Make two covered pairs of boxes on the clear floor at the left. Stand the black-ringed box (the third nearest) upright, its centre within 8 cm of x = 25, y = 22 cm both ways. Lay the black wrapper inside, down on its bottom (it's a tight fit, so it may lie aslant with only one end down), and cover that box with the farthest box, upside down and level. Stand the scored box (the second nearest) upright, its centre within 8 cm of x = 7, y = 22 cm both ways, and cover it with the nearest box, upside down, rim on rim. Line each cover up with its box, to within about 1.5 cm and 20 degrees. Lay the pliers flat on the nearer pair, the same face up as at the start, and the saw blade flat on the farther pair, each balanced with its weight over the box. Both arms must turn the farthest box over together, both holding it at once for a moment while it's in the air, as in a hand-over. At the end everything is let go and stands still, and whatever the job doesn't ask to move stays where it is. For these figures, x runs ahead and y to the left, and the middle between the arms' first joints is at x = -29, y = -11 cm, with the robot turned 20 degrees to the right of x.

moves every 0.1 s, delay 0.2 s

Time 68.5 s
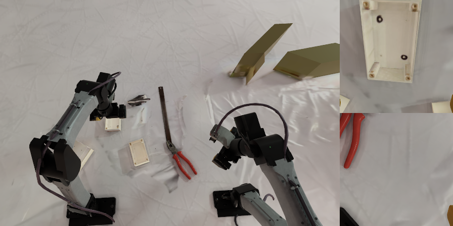C567 R548680289473594519556500583093 L428700325495600500599505512093

L495494511500501495500
L495494510500501495500
L495494510500501495500
L496495508499501496500
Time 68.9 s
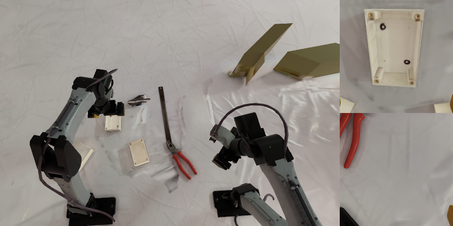C567 R548680289473594519556500583093 L426700327497600499599503510093

L498496506500500496500
L500496504500500496500
L500496503500500497500
L500496503500499497500
